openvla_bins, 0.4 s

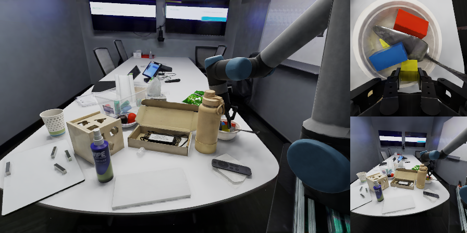R 228 38 775, 25 92 31, 89 -9 -45, 27. Camera 446, 3 -90 -43

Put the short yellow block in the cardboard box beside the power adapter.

73 82 122 134 113 138 0
